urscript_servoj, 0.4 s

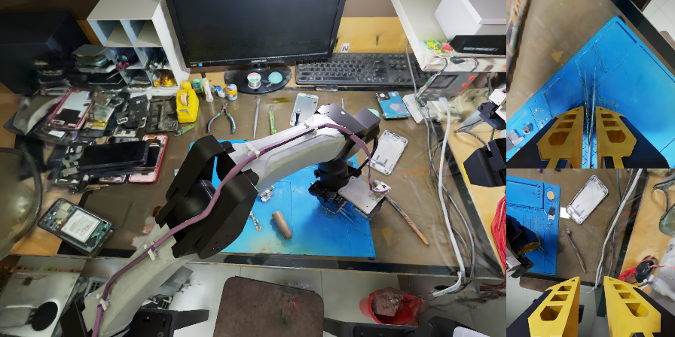R joints -23 83 75 -70 -8 -32, 274 -364 183, 24 4 -97, 17 -99 0, 27. L joints -51 151 133 -68 24 81, 274 -173 13, -28 -30 -91, -74 67 0, 11. Camera 61 -6 552, 49 6 -87, 6 -100 -4
servoj([-0.3985, 1.4516, 1.3121, -1.2224, -0.1326, -0.5564]) # right
rq_move(181) # right
servoj([-0.8888, 2.6358, 2.3225, -1.1925, 0.4210, 1.4062]) # left
rq_move(224) # left

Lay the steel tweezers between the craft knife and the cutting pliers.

servoj([-0.8910, 2.5581, 2.3076, -1.1984, 0.4100, 1.4002]) # left
rq_move(255) # left
